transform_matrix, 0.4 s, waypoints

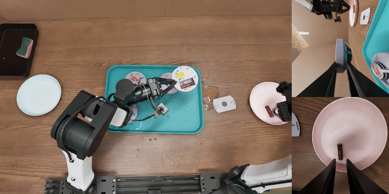R 252 -471 55, 15 5 -99, 22 -97 -2, 26. L 344 -61 140, 31 -95 -1, 12 5 -99, 23. Camera 63 35 809, 33 0 -94, -3 -100 -1
right matrix: 0.962 0.224 0.155 0.252 0.218 -0.975 0.051 -0.471 0.162 -0.016 -0.987 0.055; gripper: 0.026
left matrix: -0.944 0.120 0.308 0.344 -0.304 0.048 -0.951 -0.061 -0.129 -0.992 -0.009 0.140; gripper: 0.023

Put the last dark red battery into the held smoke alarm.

right matrix: 0.958 0.244 0.149 0.251 0.238 -0.970 0.055 -0.470 0.158 -0.017 -0.987 0.049; gripper: 0.027
left gripper: 0.000
